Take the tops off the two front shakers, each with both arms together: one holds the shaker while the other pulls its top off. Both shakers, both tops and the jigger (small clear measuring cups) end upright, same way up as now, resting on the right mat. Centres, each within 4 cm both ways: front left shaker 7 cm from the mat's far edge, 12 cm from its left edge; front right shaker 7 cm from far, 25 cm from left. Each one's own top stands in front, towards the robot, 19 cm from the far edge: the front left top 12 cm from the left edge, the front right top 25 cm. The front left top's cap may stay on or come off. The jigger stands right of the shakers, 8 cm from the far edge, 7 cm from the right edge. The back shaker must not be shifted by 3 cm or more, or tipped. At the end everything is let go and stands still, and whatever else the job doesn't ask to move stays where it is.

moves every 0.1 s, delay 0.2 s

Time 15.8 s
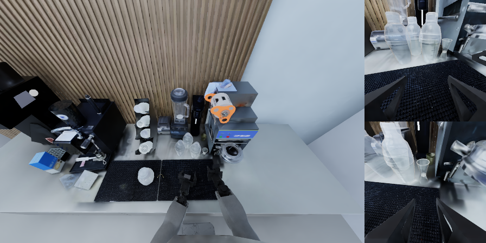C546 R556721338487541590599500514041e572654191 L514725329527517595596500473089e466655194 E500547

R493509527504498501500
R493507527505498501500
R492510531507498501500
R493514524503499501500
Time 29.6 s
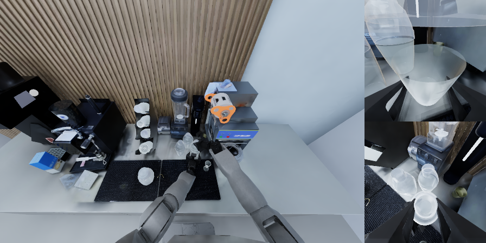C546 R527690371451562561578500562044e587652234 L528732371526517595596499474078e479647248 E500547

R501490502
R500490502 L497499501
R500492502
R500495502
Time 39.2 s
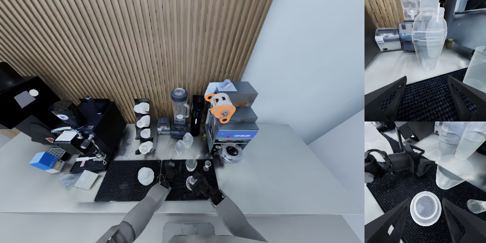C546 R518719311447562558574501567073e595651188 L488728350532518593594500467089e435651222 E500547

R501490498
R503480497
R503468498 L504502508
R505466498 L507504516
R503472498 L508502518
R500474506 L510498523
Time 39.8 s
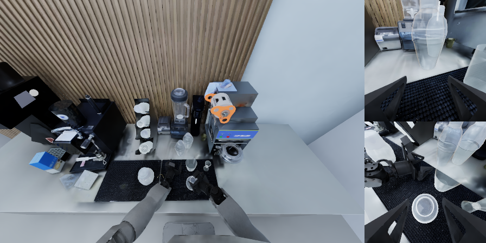C546 R518708311447561558574500568073e597650186 L488731351532519593595500467089e437652224 E500547

R497473513 L510500524
R497472516 L509502523
R495470526 L509500521
R493475530 L509499520
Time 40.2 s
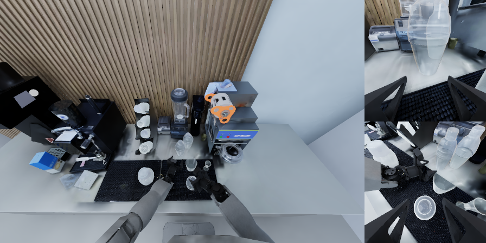C546 R518699313447562557573500568073e598650187 L491731359532518593595500468089e442652230 E500547

R491476531500499500500 L507500519
R491480534500498500500 L507499519
R492484536500497500500 L507499519
R493487537500497499500 L508499518
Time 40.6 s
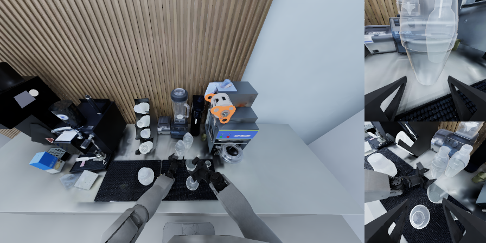C546 R516689324446562557573500569073e596652197 L493732366532518593595500468089e448651237 E500547

R492489538500496499500 L507499517
R492493539500496499500 L507498515
R493495539500496499500 L506498514
R493496539500495499500 L504499509
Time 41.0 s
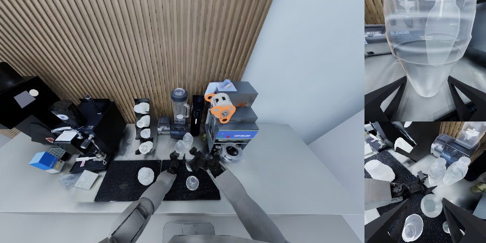C546 R512685339443563553568500573073e594653214 L496732373532518593595500467089e454650244 E500547

R493497539500495500500 L502499504
R494497539500495500500
R490501538500495499500
R487504537500496499500
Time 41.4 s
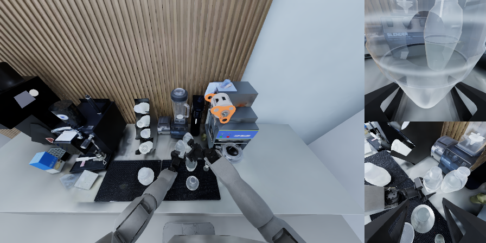C546 R510685353440564548563500578073e592651230 L497732375532518593595500467089e456649247 E500547

R487503530500497500500
R484507525
R483512522500498500500
R485512515
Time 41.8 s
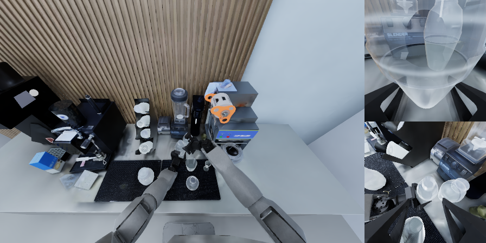C546 R505687366438564545559500581073e588649243 L497732375532518593595500467089e456649247 E500547

R487509511
R489508510
R490509509
R491507507
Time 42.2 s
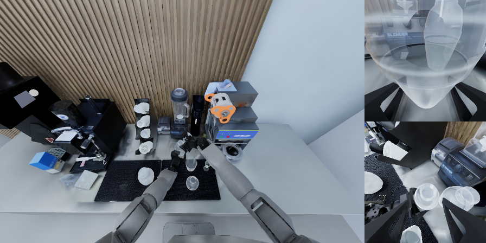C546 R500692370437564544558501582073e583648249 L497732375532518593595500467089e456649247 E500547

R493504504
R495503505
R496504505
R495505505
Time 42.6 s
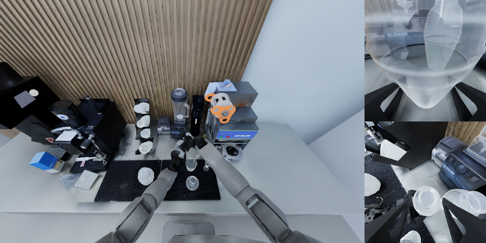C546 R497695372437564543557501582073e579647251 L497732375532518593595500467089e456649247 E500547

R494504504
R494504504
R496503503
R498501503
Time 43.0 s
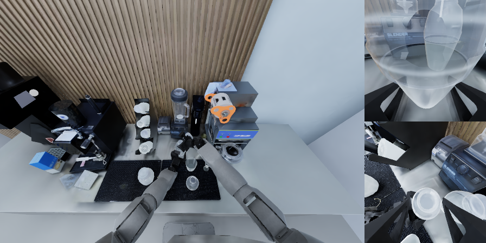C546 R495697373437564543558501582073e577647253 L497732375532518593595500467089e456649247 E500547

hold
hold
hold
hold
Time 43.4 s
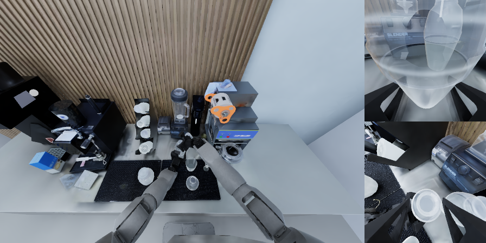C546 R495697374437564544558501582073e576646253 L497732375532518593595500467089e456649247 E500547

R500500500500500500494 L500500500500500500494
R500500500500500500494 L500500500500500500494
R500500500500500500488 L500500500500500500488
R500500500500500500488 L500500500500500500488
R500500500500500500488 L500500500501500500488
R500500500500500500488 L500500500501500500494
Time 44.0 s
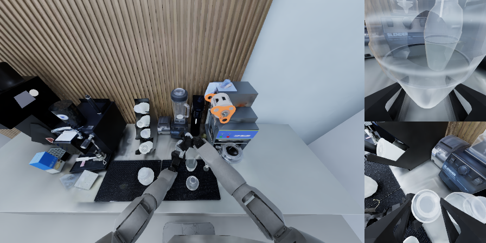C546 R495697374437564544558501582057e576646253 L497732375532518593595500467079e456649247 E500547

R500500500500500500488 L500500500500500500494
R500500500500500500488 L500501500499500500494
R500500500500500500488 L500500500500500500504
R500500499500500500488
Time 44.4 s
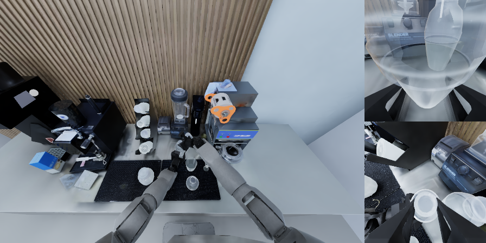C546 R495697374437564544558501582044e576646253 L497731375532517593595500468079e456649247 E500547

R500500500500500500494
R500501499500500500494
R500494500500500500494
R500486500500500500504
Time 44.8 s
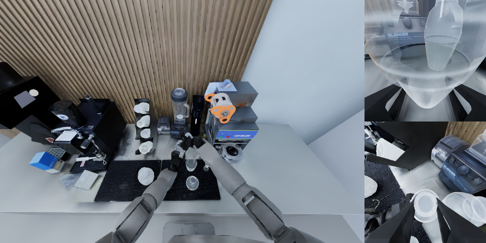C546 R495697374437564544558501582043e576646253 L497731375532517593595500468079e456649247 E500547

R500481501
R500482501
R502487501
R502488502
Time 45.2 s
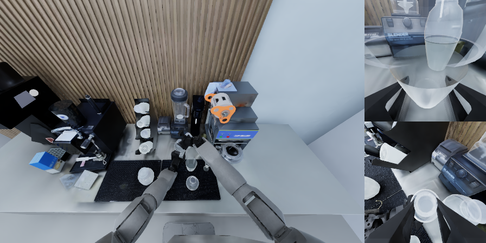C546 R493692374437564544557501582043e577646253 L497731375532517593595500468079e456649247 E500547

R502492502
R501492502
R501491502
R501489502
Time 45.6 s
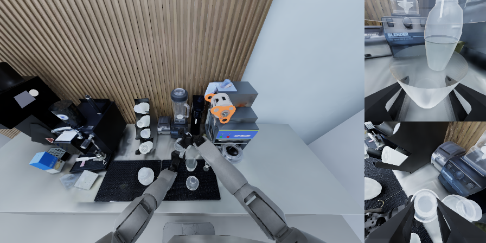C546 R494689374437564544558500582043e578646253 L497731375532517593595500468079e456649247 E500547

R502489503
R501492503
R502496502
R501498501
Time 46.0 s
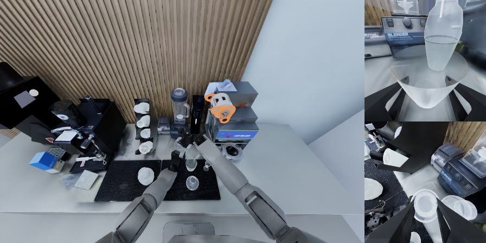C546 R494687374437564544557500582043e578646254 L497731375532517593595500468079e456649247 E500547

R501498501
R501498501
R501498501
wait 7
R500490499 L499492496
R500479499 L498483492
R497480494 L492484479501498500500
